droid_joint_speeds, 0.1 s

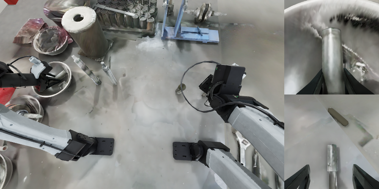R joints -2 68 27 -11 26 29, 284 -313 80, 54 -45 -71, -64 -77 -1, 61. L joints 52 123 84 -53 36 95, 311 474 29, 44 -38 -81, -66 -75 -1, 26. Camera 77 -5 540, 31 4 -95, 5 -100 -2

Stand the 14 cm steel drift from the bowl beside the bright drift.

[0.00, 0.00, 0.00, 0.00, 0.00, 0.00, 0.39, -0.05, -0.17, 0.07, -0.29, -0.21, 0.10, 1.00]
